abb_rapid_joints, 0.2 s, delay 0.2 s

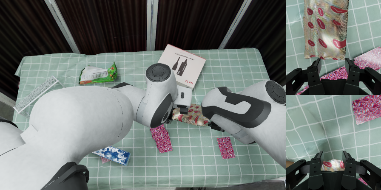R joints -6 9 3 -147 31 156 23, 454 -258 74, 6 22 -97, -99 16 -2, 40. L joints -17 25 -17 -126 -10 155 29, 468 -93 69, -2 -21 -98, -99 12 0, 50. Camera 199 -3 878, 39 3 -92, 6 -100 -1
T_ROB_R: MoveAbsJ [-5.9,9.3,3.1,-146.7,30.9,155.7,22.8], vmax, fine, tool0;
T_ROB_R: g_MoveTo 40.2;
T_ROB_L: MoveAbsJ [-17.1,24.7,-16.9,-125.8,-9.5,154.6,28.5], vmax, fine, tool0;
T_ROB_L: g_MoveTo 49.8;

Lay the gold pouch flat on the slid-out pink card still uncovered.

T_ROB_R: MoveAbsJ [-7.7,4.6,0.4,-151.4,29.5,152.8,19.0], vmax, fine, tool0;
T_ROB_R: g_MoveTo 40.3;
T_ROB_L: MoveAbsJ [-20.9,23.7,-18.4,-126.3,-9.5,154.7,23.9], vmax, fine, tool0;
T_ROB_L: g_MoveTo 50.2;
